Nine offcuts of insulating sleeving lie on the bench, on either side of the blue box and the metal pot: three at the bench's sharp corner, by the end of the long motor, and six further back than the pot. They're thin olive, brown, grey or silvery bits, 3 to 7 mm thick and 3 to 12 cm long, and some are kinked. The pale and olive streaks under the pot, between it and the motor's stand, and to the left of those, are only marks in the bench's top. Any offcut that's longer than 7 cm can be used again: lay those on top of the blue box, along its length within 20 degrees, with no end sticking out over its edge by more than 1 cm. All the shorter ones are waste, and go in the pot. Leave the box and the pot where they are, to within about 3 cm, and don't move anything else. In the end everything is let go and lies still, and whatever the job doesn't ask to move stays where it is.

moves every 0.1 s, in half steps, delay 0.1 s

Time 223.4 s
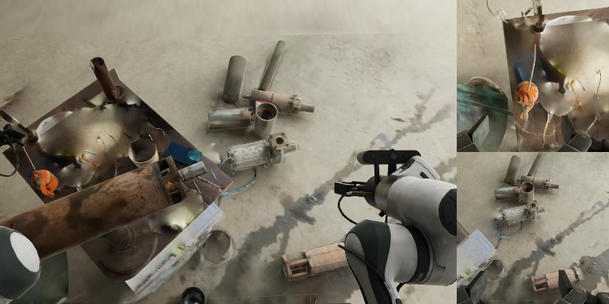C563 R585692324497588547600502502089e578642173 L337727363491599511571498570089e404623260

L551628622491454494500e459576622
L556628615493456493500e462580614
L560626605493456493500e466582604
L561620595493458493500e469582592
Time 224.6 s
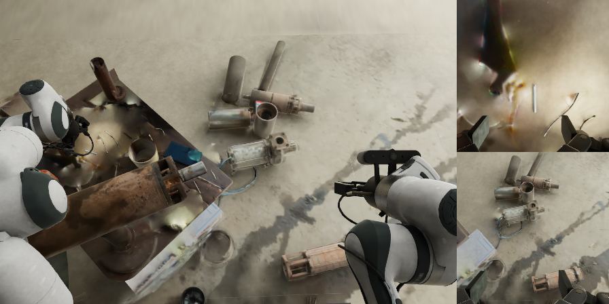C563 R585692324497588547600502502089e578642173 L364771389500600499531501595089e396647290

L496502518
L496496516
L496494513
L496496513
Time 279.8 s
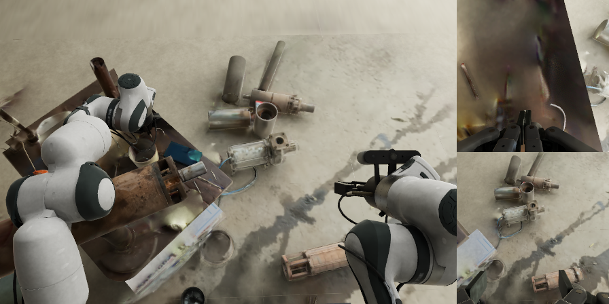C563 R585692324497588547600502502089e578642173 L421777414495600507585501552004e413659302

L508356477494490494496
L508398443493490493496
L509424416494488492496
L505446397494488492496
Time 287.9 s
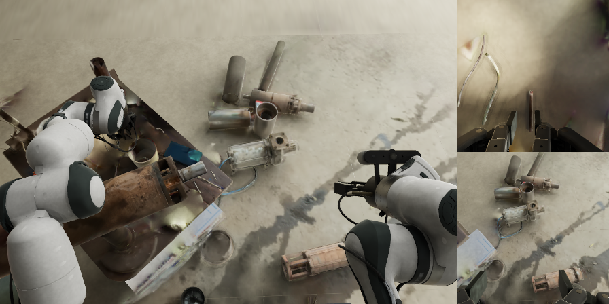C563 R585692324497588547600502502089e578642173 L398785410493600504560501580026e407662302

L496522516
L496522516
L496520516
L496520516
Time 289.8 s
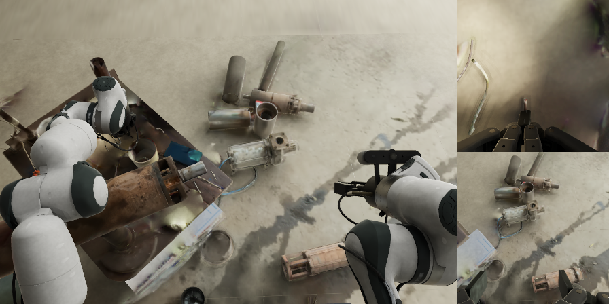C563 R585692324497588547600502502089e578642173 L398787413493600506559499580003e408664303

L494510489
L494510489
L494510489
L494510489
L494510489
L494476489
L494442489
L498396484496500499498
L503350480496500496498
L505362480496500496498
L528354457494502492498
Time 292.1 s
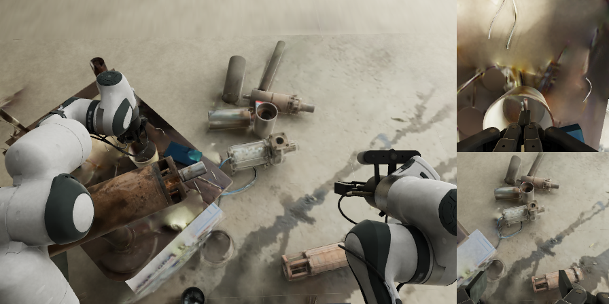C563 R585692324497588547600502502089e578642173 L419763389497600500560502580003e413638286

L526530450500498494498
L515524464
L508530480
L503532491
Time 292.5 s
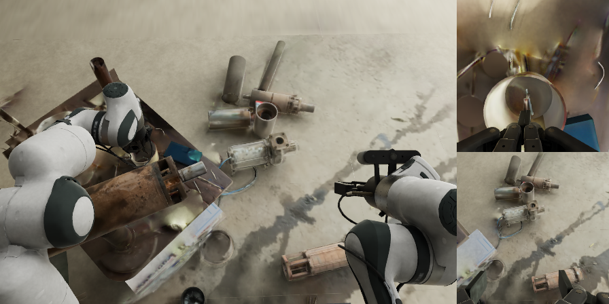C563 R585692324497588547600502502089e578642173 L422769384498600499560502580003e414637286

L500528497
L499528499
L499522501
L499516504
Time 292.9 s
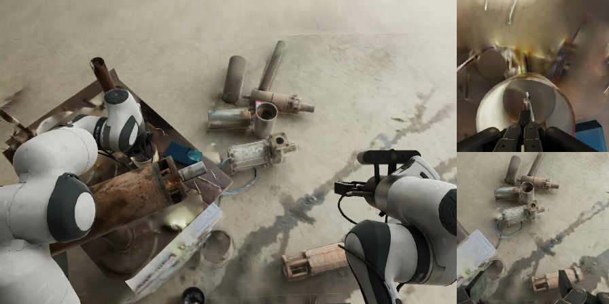C563 R585692324497588547600502502089e578642173 L421775384500600498559502580003e413640288

L499508504
L500498506
L499496507
L500498508
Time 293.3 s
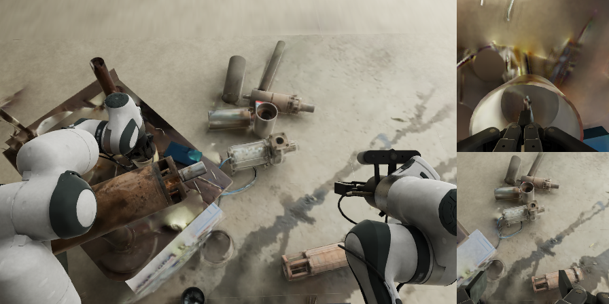C563 R585692324497588547600502502089e578642173 L421779384500600498559501581003e412642290

L499500507
L499504507
L499498507
L502492507
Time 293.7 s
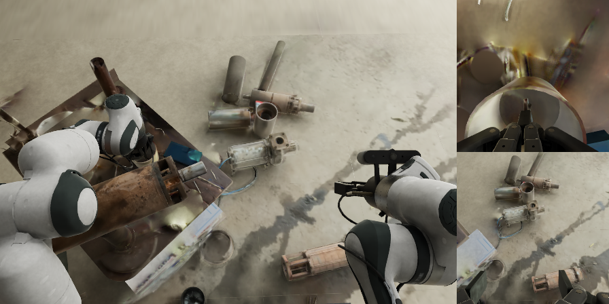C563 R585692324497588547600502502089e578642173 L421781384500600498559501581003e412643291

L502486507
L502484507
L503484506
L501484504
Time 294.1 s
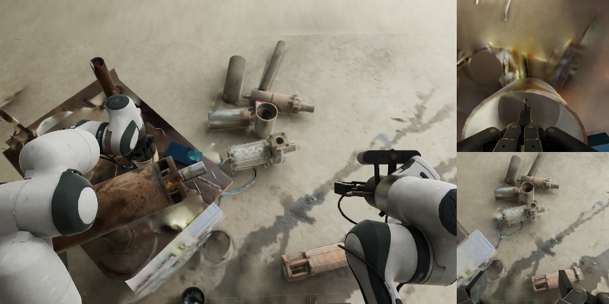C563 R585692324497588547600502502089e578642173 L421781385500600499559501581003e412643291

L503484503
L500486500
L500488497
L499490496
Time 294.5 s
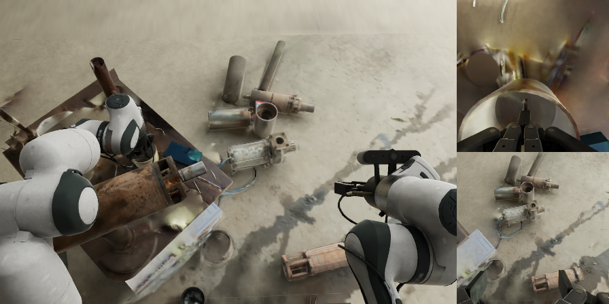C563 R585692324497588547600502502089e578642173 L421780386500600500559500580003e412643291

L498492493
L498496493
L498498490
L498500490
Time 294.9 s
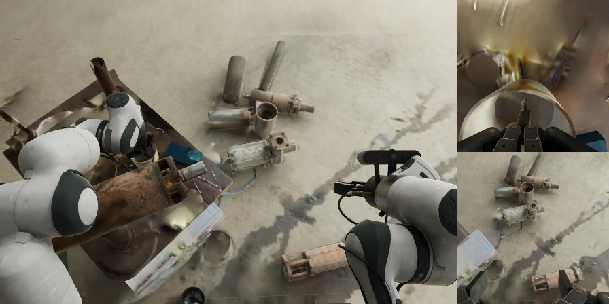C563 R585692324497588547600502502089e578642173 L421779386500600500559500580003e413643290

L500502492
L500500494
hold
hold
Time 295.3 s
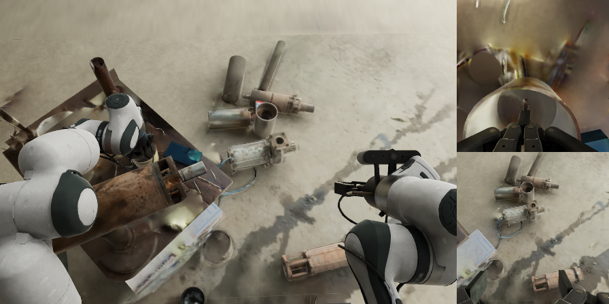C563 R585692324497588547600502502089e578642173 L421779385500600500560500580003e413642290

hold
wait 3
L500502500500502500514
L500502500500502500512
L500476500500500500509
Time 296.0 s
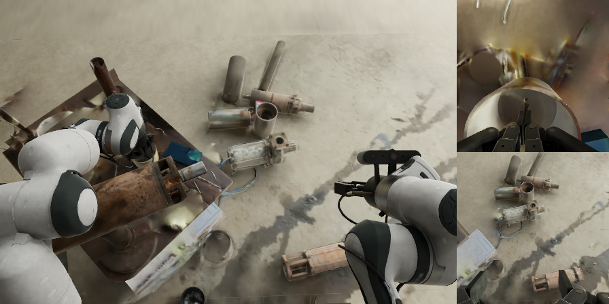C563 R585692324497588547600502502089e578642173 L421779385500600500560500580014e413642290

L500450500
L502408507501502501500
L507372510503504503500
L520388534504510504512
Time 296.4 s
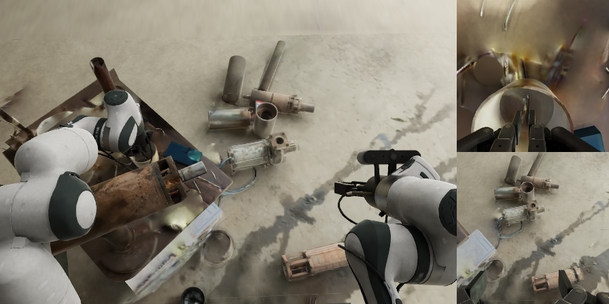C563 R585692324497588547600502502089e578642173 L420771387498600501561500579014e414639287

L532416556506512506512
L538452573507514507509
L540488588507516510500
L538510598507516510500
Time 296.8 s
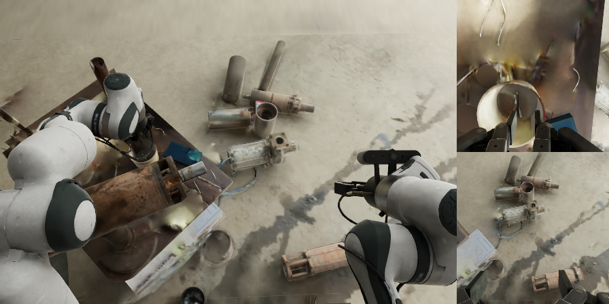C563 R585692324497588547600502502089e578642173 L424757394494600507567499575026e416636285

L533524598506512508500
L527548599506510508500
L524564599507510510500
L518562582506508508500
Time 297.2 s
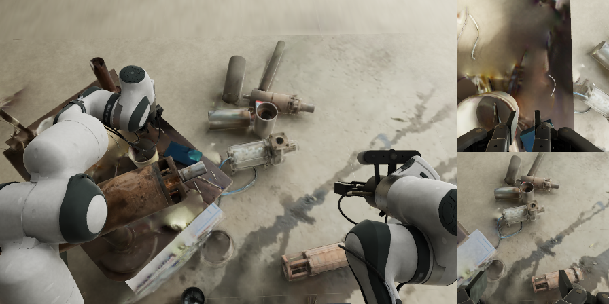C563 R585692324497588547600502502089e578642173 L429759405490599512573499569026e419642290

L517576575507508507500
L517584572510508507500
L514590566511508508500
L514592561511508508500
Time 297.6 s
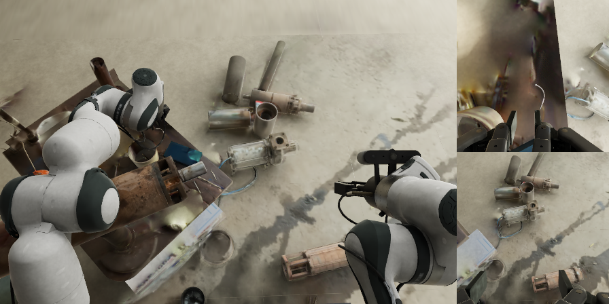C563 R585692324497588547600502502089e578642173 L431768412486598515577501564026e421650296

L513570549509504506500
L511564544509502503500
L506556540507500501500
L503546534506498500500
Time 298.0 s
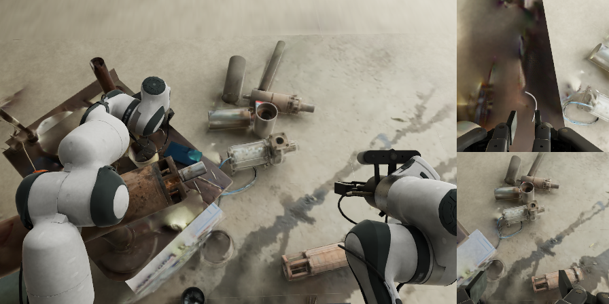C563 R585692324497588547600502502089e578642173 L432777415484597518580502560026e423656300

L503546528506496500500
L503544525506496500500
L505542524504496499500
L506540523504496499500
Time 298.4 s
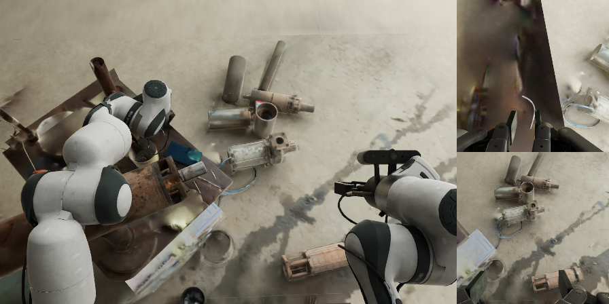C563 R585692324497588547600502502089e578642173 L432781416484597519580502560026e423659302

L506536523504496499500
L505534521504496499500
L505532521504496499500
L505530521504496499500
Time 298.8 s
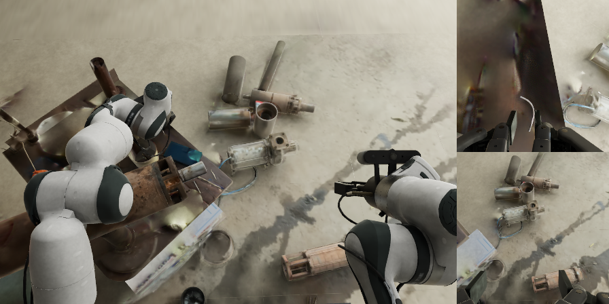C563 R585692324497588547600502502089e578642173 L432783416484597519580502560026e423660303

L505528521504496499500
L505528521504496499500
L503526520504496499500
L505526518504496499500
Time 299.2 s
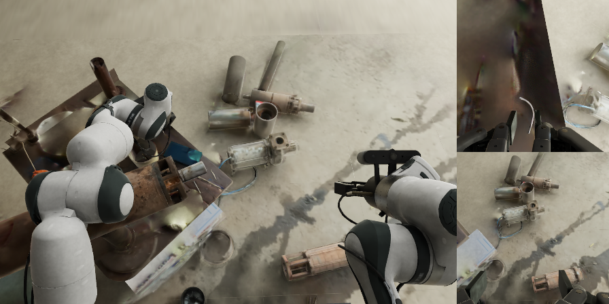C563 R585692324497588547600502502089e578642173 L432785416484597519580502560026e423661303

L505526518504496499500
L505524518504496499500
L505522518504496499500
L505520518504496499500
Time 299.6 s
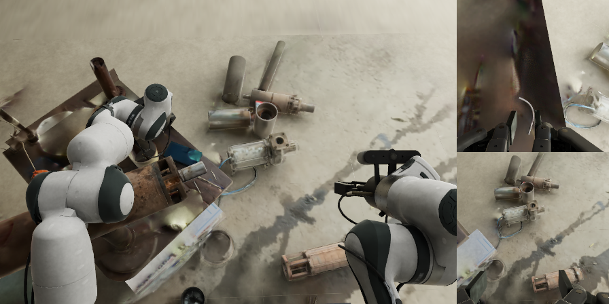C563 R585692324497588547600502502089e578642173 L432785416484597519580502560026e423662303

L505520518504496499500
L503518517
L502514513
L502508507
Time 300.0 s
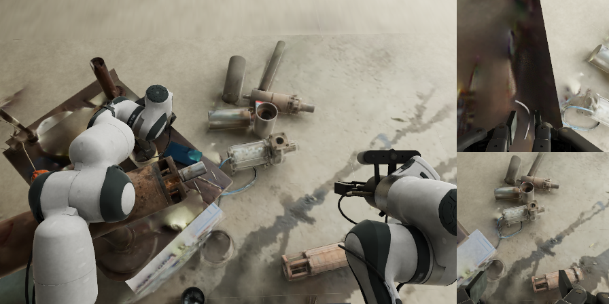C563 R585692324497588547600502502089e578642173 L433787418484597520579500561026e423664304

L501506501
L500506497
L501506496
L500506494
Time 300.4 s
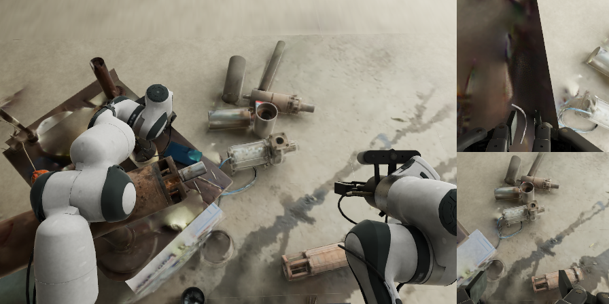C563 R585692324497588547600502502089e578642173 L433787419484597521579500561026e424665305

L500506494
L500510494
L500514494
L500514494
L500516494
L500516494499500501474
L500516494499500501474
L498516493499500501478
L493516490497498500488
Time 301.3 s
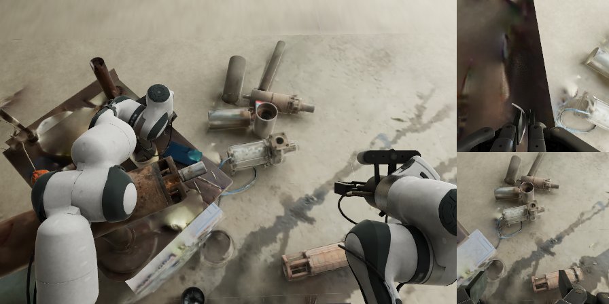C563 R585692324497588547600502502089e578642173 L434787420484596522579499561003e424665305

L490516487
L490516487
L491516486
L490516485
L490516485
L490516485
L490516485
L490516485
L490482485
L490448485
L487406473490496496500
L482366463486494492500
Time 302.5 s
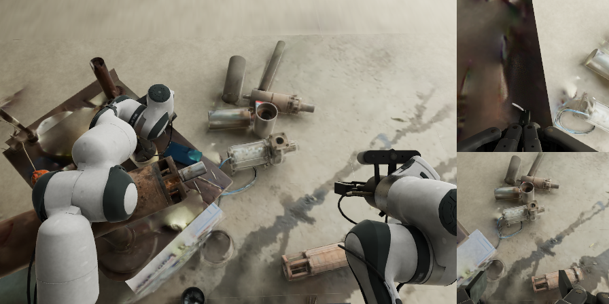C563 R585692324497588547600502502089e578642173 L433784420484596521578499562001e423662303

L479342438481494488500
L486368439484498488500
L485374415483498486500
L483410394481500488500
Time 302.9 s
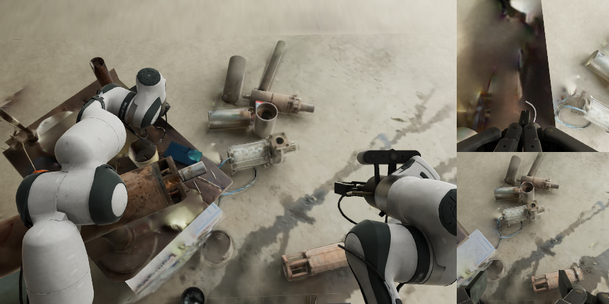C563 R585692324497588547600502502089e578642173 L429767417488598516575499566001e420654299

L481432376480500486500
L481448376483500489500
L480458369484500488500
L480464366484500488500
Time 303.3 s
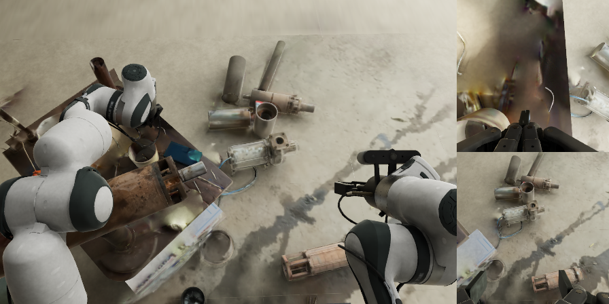C563 R585692324497588547600502502089e578642173 L425763407491599510573500568001e417646294

L484466381487502487500
L483476383489502489500
L483486383489502489500
L490510401491502489500
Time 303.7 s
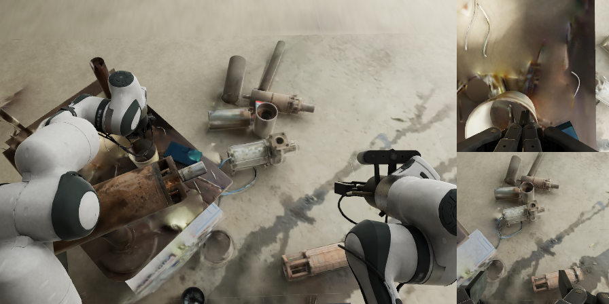C563 R585692324497588547600502502089e578642173 L420765392495600502572502570001e414640288

L496528421493502487500
L503518445496502490500
L511522466498504493500
L515520481500504494500
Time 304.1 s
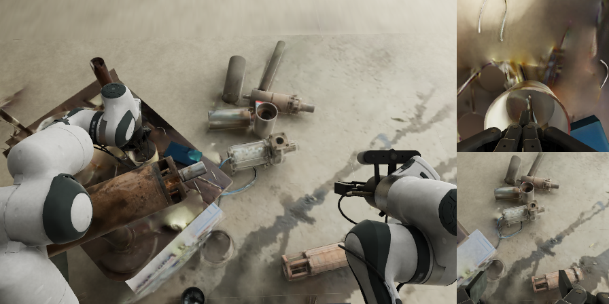C563 R585692324497588547600502502089e578642173 L419770386498600499571502570001e412639287

L517520488500504494500
L514520491501504496500
L513516493501504496500
L510512496
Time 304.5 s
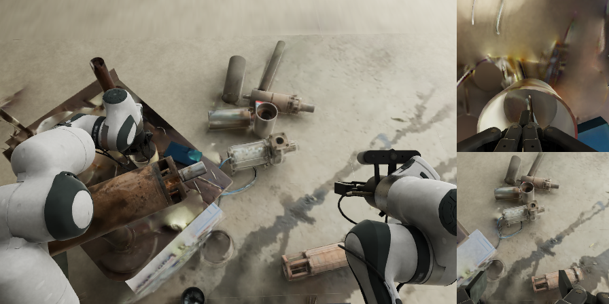C563 R585692324497588547600502502089e578642173 L420776385499600499571501570001e411641289

L507506496
L506502497
L504500499
L503500500
